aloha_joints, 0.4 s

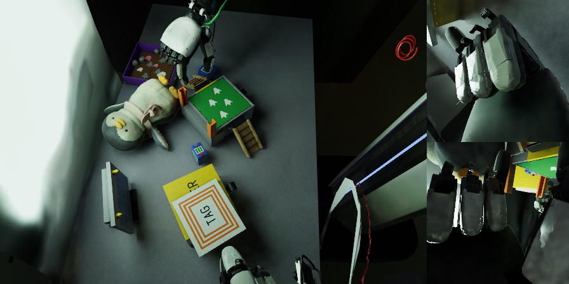R joints -26 -74 100 -79 35 18, 520 -143 78, -42 55 -72, -78 -62 -2, 58, tips 40 114 71, 44 31 77, 24 75 5, 38 73 -10, 51 70 -25. L joints 83 -46 85 -116 32 27, 433 341 113, 77 -63 -7, 9 22 -97, 41, tips 34 -102 76, 36 -35 79, 22 -73 12, 37 -72 -1, 51 -71 -14. Camera 461 380 678, 1 -46 -89, -100 -2 0
[1.446, -0.804, 1.481, -2.032, 0.561, 0.473, 0.43, 0.034, -0.102, 0.076, 0.036, -0.035, 0.079, 0.022, -0.073, 0.012, 0.037, -0.072, -0.001, 0.051, -0.071, -0.014, -0.452, -1.288, 1.744, -1.378, 0.611, 0.319, 0.59, 0.040, 0.114, 0.071, 0.044, 0.031, 0.077, 0.024, 0.075, 0.005, 0.038, 0.073, -0.010, 0.051, 0.070, -0.025]

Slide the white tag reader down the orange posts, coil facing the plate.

[1.474, -0.948, 1.683, -2.034, 0.784, 0.439, 0.40, 0.034, -0.103, 0.076, 0.036, -0.035, 0.079, 0.022, -0.073, 0.012, 0.037, -0.072, -0.001, 0.051, -0.071, -0.014, -0.452, -1.288, 1.744, -1.378, 0.611, 0.319, 0.66, 0.040, 0.113, 0.071, 0.044, 0.031, 0.077, 0.024, 0.075, 0.005, 0.038, 0.073, -0.010, 0.051, 0.070, -0.025]
